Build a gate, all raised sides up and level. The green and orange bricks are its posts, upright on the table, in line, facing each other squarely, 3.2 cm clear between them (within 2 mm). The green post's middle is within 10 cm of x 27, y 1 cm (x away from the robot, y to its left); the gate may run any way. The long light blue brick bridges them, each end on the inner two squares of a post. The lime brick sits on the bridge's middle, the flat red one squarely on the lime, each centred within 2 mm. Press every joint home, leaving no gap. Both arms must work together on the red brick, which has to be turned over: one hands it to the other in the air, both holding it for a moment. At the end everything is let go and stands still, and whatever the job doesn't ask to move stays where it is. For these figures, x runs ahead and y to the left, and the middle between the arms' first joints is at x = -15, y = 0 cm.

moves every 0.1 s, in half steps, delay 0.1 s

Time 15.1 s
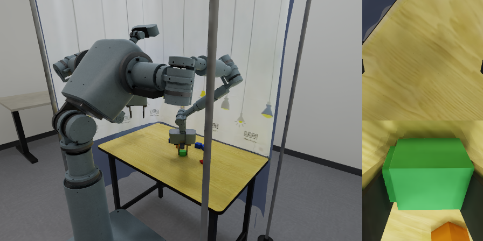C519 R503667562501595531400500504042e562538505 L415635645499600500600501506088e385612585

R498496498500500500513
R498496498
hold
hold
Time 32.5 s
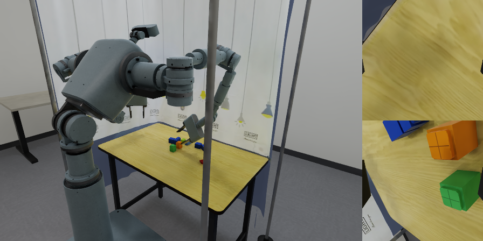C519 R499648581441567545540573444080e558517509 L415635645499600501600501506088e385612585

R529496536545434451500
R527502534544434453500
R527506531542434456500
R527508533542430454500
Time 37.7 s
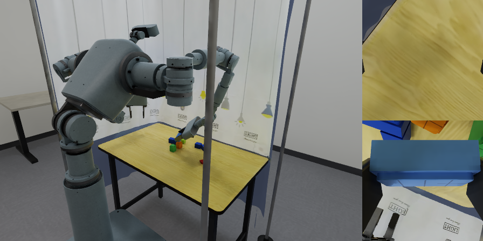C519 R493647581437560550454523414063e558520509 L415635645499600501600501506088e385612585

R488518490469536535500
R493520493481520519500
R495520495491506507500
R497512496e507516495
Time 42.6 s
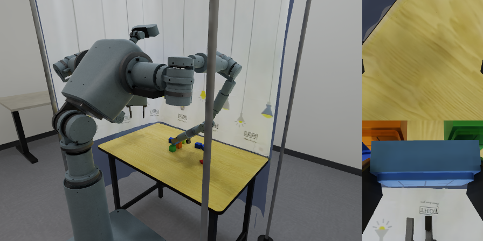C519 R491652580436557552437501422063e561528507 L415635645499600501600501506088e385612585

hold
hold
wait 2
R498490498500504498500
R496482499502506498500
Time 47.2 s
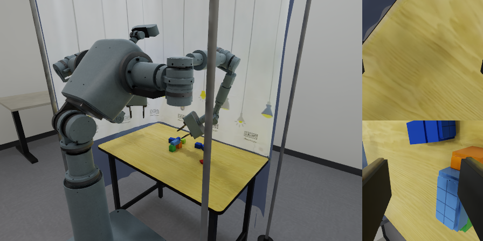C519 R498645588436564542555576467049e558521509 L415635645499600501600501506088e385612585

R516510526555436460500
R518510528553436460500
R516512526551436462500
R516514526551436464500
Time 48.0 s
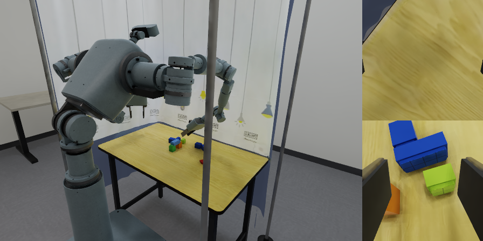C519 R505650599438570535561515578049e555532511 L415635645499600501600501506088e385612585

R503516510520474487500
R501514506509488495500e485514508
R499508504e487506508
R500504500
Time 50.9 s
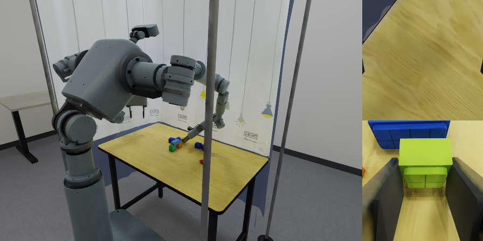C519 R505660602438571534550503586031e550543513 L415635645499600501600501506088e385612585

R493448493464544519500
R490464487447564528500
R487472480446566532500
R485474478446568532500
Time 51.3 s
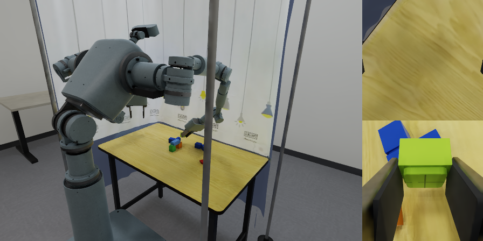C519 R503652600439570536574535558031e551531514 L415635645499600501600501506088e385612585

R484476476446568532500
R486476476446568532500
R480478475446568534500
R478478477449568536500
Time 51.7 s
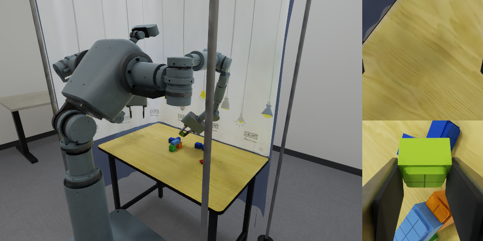C519 R500647595440571538575566495031e550521514 L415635645499600501600501506088e385612585

R480480477447568536500
R480480475447568536500
R482484474449568536500
R486488474449570538500
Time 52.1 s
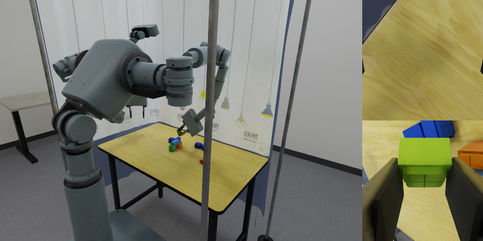C519 R496644590442570541536567435031e549513514 L415635645499600501600501506088e385612585

R484492474449570538500
R482494474449568538500
R482498474451566539500e520498487
R484502476451566539500e530508482
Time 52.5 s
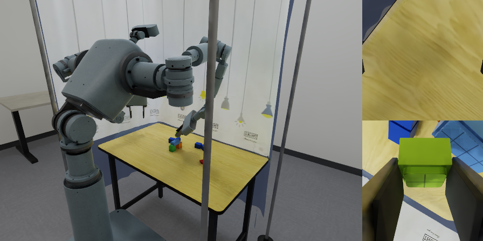C519 R493642584444570544477537410031e550509513 L415635645499600501600501506088e385612585

R487508480458556532500
R485514482467544527500
R491516491480526517500
R495516497493510507500
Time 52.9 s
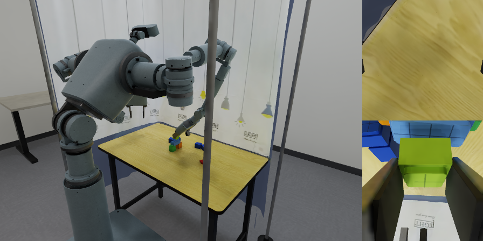C519 R490644580445570545439503421031e554511510 L415635645499600501600501506088e385612585

R500510500e521520489
Re519514489
hold
hold
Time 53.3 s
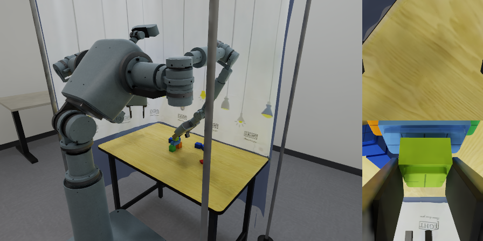C519 R490646580445570545437501422031e557514509 L415635645499600501600501506088e385612585

hold
R498502500502500502500
R497504505505500505500
R498502502
hold
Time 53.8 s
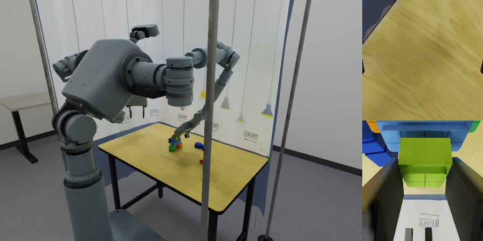C519 R489646581443568546437501422031e558516509 L415635645499600501600501506088e385612585

hold
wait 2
R496504501
R492508501500498500500
R494506501
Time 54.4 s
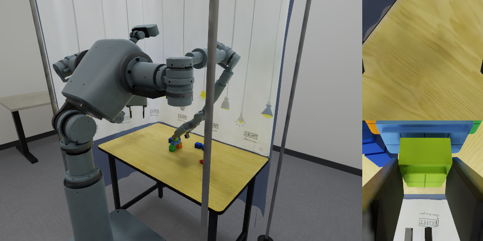C519 R489647581443568546437501422031e558517509 L415635645499600501600501506088e385612585

R496502501
hold
hold
R506494499500500498500
R512488496499502496500
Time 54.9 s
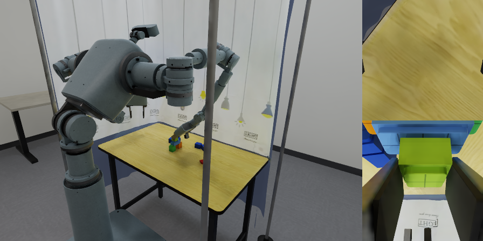C519 R489647581443568546438501422031e558517509 L415635645499600501600501506088e385612585

R508492499
R500496502e511502492
Re507504495
hold
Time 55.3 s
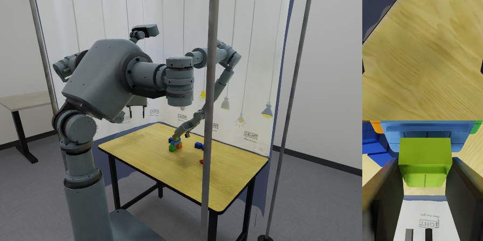C519 R490646581444569547437502422031e559516508 L415635645499600501600501506088e385612585

hold
hold
R500508498
R500516498
R498510498
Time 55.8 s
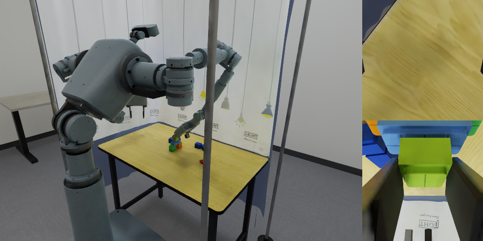C519 R490647580444569546437502422031e559517508 L415635645499600501600501506088e385612585

hold
hold
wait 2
R500510502497500496500
R498518502495500493500
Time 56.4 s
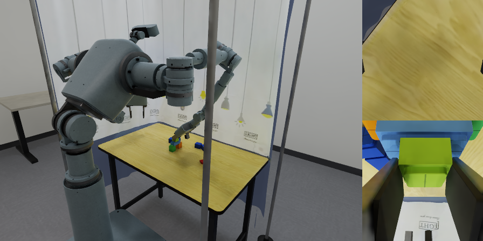C519 R490648580445569546437502422030e559518508 L415635645499600501600501506088e385612585

R496512501497500494500
Re507506495
hold
hold
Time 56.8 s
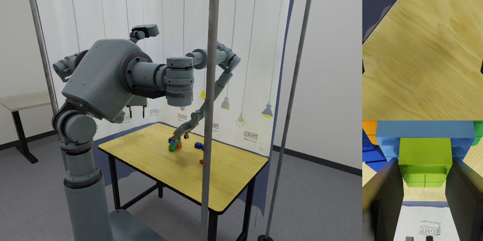C519 R489649582446571546437502423030e558519508 L415635645499600501600501506088e385612585

hold
hold
R502486498
R503472495
R504478497
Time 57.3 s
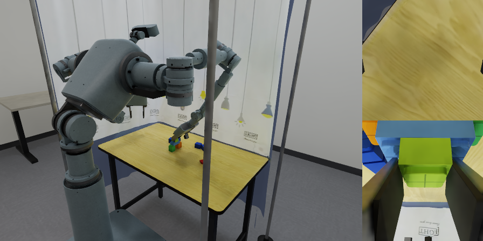C519 R489648580447572545437502422030e559518508 L415635645499600501600501506088e385612585

R502488502
R500498502
R500506502e513516492
R500508500e515518490
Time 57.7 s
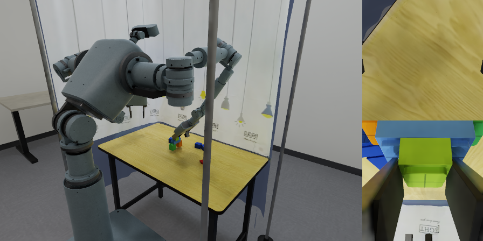C519 R490646580447572545437502422030e559515507 L415635645499600501600501506088e385612585

R500506500
hold
hold
hold
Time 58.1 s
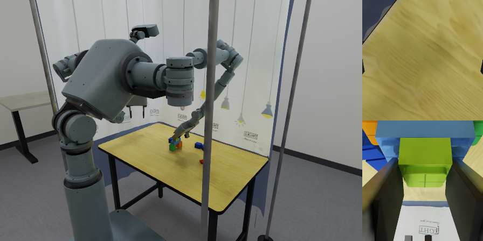C519 R490647580447572545437502422030e561518506 L415635645499600501600501506088e385612585

hold
R498510498
R498522498
R500516498
R500504500
hold
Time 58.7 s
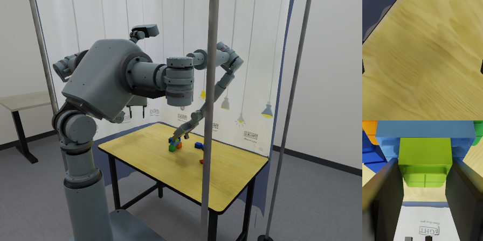C519 R489649581446571546437502422030e561520506 L415635645499600501600501506088e385612585

hold
R502498500500500500514
R504494499500502500513
R502494500
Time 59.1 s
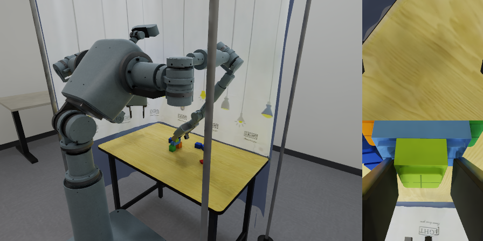C519 R489650580447571545437502422041e561520506 L415635645499600501600501506088e385612585

R498496502
hold
hold
hold
R502486498 L507494495498500498462
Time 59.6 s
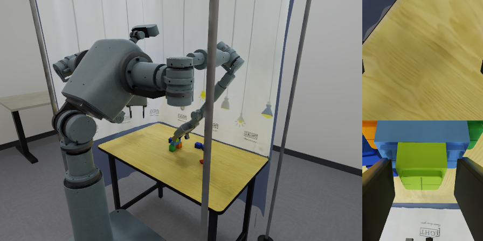C519 R490649580447572546437502423044e562519506 L415635645499600501600501506088e386612585

R505470495 L516490488497502494462
R510462488499492496505 L540478466492504487479
R516460484499484492505 L557468449487504480500e523492495
R551474462497466482500 L576460437482506470500e529490490
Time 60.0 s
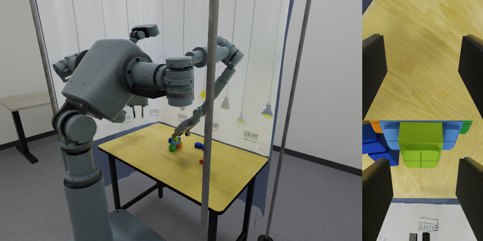C519 R491643579446572544439502421047e559512507 L421633639505600495600495505053e389611583

R583486444497452476500 L581456428479508465500
R605506428496446474500 L588454425478508461500
R605518418495446479500 L590454422476508459500e536490469
R609526416493448483500 L590456420476510457500e521498467
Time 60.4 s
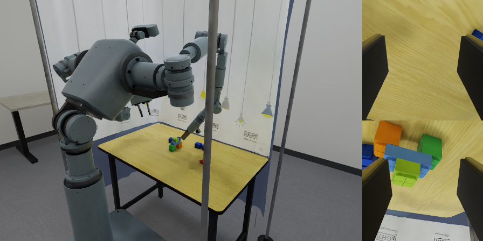C519 R507641566446581523471507405048e545498513 L438623624530593478595469502051e398609578

R607528418494446487500 L584462423478510457500
R603534418494448489500e528538498 L588462421475508453500
R596540422495450493500e534546497 L588462421475506453500
R575542435493456497500 L588468423477506453500e474524449
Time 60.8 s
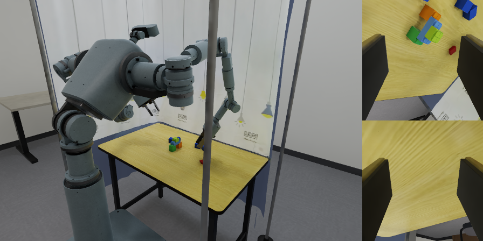C519 R529647548449586498511504401048e546503514 L458614608557572461579439504051e404608568

R557544445493462497500 L584476423477508455500e451536453
R528536468498478498500 L567492434481508464500
R504528487500492500500 L555500448486504474500
R502512498e515510492 L538504466492502487500e463520483
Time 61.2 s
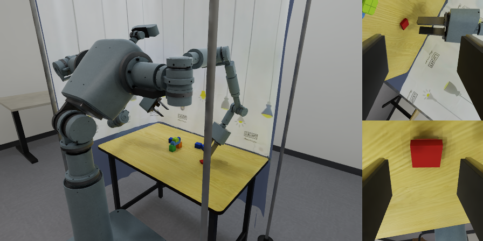C519 R538655539453587484533501406048e549512515 L475609594574546451557419511051e398613559

R502500502e515500490 L519506479497500496500e462520501
R501498504 L507506491
L501504496
hold
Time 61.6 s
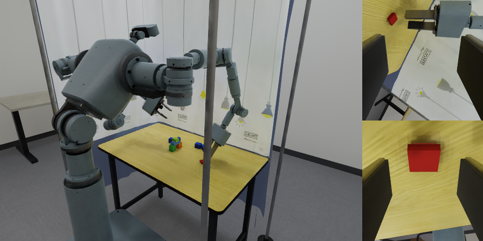C519 R539656538453587484534501406048e551513514 L479610590576541449554417514051e393615556

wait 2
R491508493
R482518488
R476530487
R470540488
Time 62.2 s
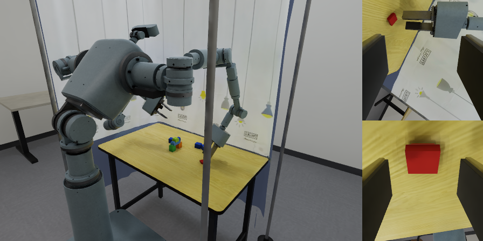C519 R537658537453587484533501406048e551514514 L479610590576541449554417514051e393615556

R472538490
R477532491
R485520494498500500489
R492512497498500500489
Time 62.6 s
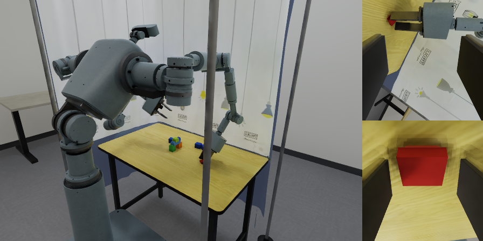C519 R532665536453587484533501406045e550518515 L479610590576541449554417514051e393615556

R500506502500500500483
R505500503502500500486e511500492
R505498503502500500494e511498492
R503496504500500500494
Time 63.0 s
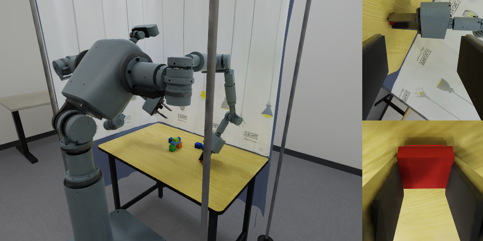C519 R531666536453587484534501406031e551520515 L479610590576541449554417514051e393615556

R502498502500500500495
R502500502500500500505
hold
hold
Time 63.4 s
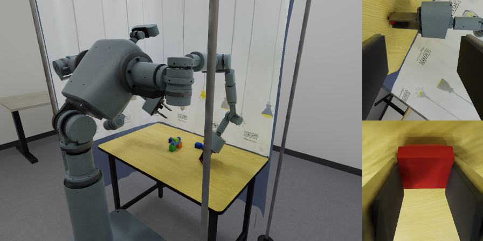C519 R532666536453587484533501406031e551519515 L479610590576541449554417514051e393615556

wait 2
R495486497
R491472495
R491462507494526511500
R488456518487552522500
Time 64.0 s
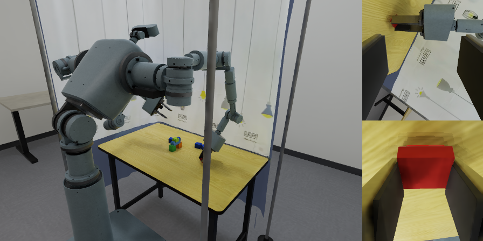C519 R530662536451586485530500404031e552517514 L479610590576541449554417514051e393615556

R481454533478568531500
R470452543473574538500
R463452550468572543500
R459450552462568548500
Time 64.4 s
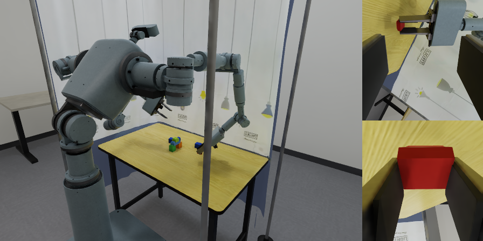C519 R525651544428569502481483403031e561520508 L479610590576541449554417514051e393615556

R458452557459560552500
R456450557457556555500
R450452560454550557500e494562501
R446450560452544561500e487566506
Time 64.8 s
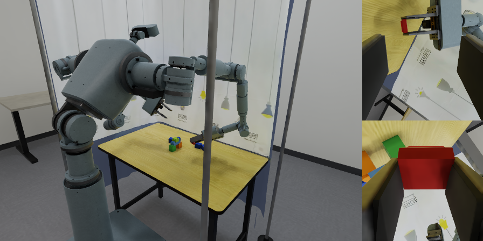C519 R515640556411539522457442431031e565532504 L479610590576541449554417514051e393615556

R446452560451536566500
R448450560449532570500
R446454560452524572500
R446452560452518574500
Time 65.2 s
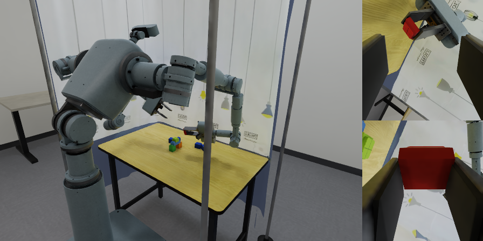C519 R504628570408504539484406470031e562547504 L479610590576541449554417514051e393615556

R446454560454510575500
R446454560458504575500e440584507
R454466547466500561500e442570506
R459472538475496552500
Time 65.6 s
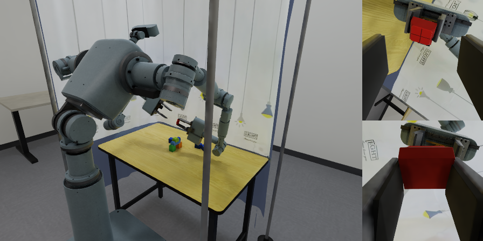C519 R492617584420467549541409505031e552564505 L479610590576541449554417514051e393615556

R471482524484496531500
R478492513494498511500
R491496507
R496498503
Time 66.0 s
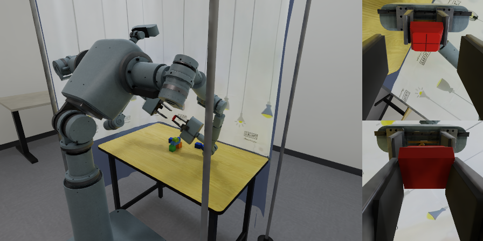C519 R488614587424459551553416513031e546570505 L479610590576541449554417514051e393615556

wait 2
L502500498
L505500495
L514506488e464516513
L522512483e452520515
